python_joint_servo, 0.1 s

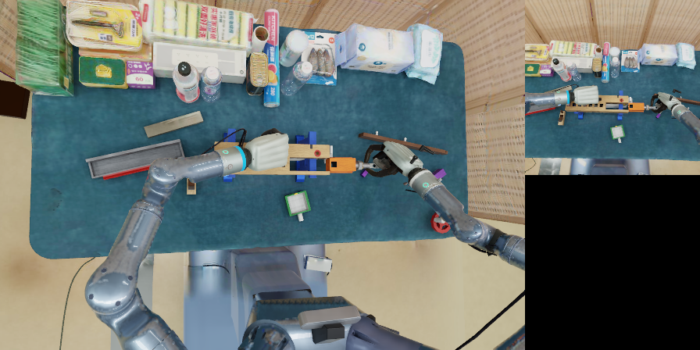R joints 60 -55 5 -103 164 -24 168, 409 -220 141, -19 72 -67, 96 1 -27, 15, tips -15 99 110, -35 113 138, -40 78 98, -55 78 85, -68 79 71. L joints -52 -83 -40 -56 2 -49 -221, 451 79 157, 22 -9 -97, -1 -100 9, 0, tips -8 101 104, 11 106 141, 17 79 86, 33 80 75, 51 81 70. Camera 352 246 948, 4 -20 -98, -1 -98 20
right.servo_j([1.045, -0.962, 0.082, -1.802, 2.857, -0.422, 2.937])
right.gripper.move(0.015)
right.move_thumb(-0.015, 0.099, 0.110)
right.move_index(-0.035, 0.113, 0.138)
right.move_middle(-0.040, 0.078, 0.098)
right.move_ring(-0.055, 0.078, 0.085)
right.move_little(-0.068, 0.079, 0.071)
left.servo_j([-0.903, -1.455, -0.698, -0.982, 0.035, -0.858, -3.859])
left.gripper.move(0.000)
left.move_thumb(-0.008, 0.101, 0.104)
left.move_index(0.011, 0.106, 0.141)
left.move_middle(0.017, 0.079, 0.086)
left.move_ring(0.033, 0.080, 0.075)
left.move_little(0.051, 0.081, 0.070)

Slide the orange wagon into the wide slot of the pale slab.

right.servo_j([1.052, -0.963, 0.078, -1.804, 2.865, -0.425, 2.937])
right.gripper.move(0.000)
right.move_thumb(-0.016, 0.099, 0.111)
left.servo_j([-0.903, -1.453, -0.689, -0.989, 0.041, -0.846, -3.861])
